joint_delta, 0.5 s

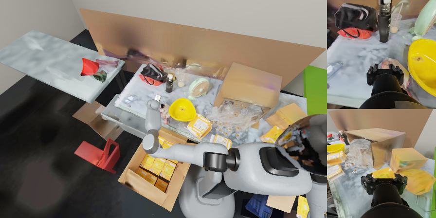R joints -109 64 85 112 14 -27 -65, 296 -466 173, 74 30 -60, 37 -93 -1, 102. L joints 53 -26 -8 -68 -42 36 28, 571 540 58, 58 -11 -81, -26 -96 -6, 51. Camera -168 447 1224, 51 4 -86, 9 -100 0

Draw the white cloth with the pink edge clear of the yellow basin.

L430482574550497485501499
